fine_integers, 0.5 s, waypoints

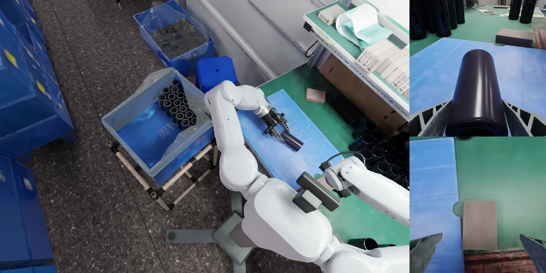R 301 -77 144, 32 -13 -94, -37 -93 0, 78. L 405 184 31, 5 -91 -40, -100 -5 0, 51. Camera -231 110 1055, 31 31 -90, 71 -71 0
30085,-7716,14428,29740,-5651,5325,7840,40506,18405,3099,15541,-14752,10154,5106

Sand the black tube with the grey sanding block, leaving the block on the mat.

30679,-7855,10669,29773,-5641,5370,7840,40656,18518,2896,15605,-14833,10079,1094
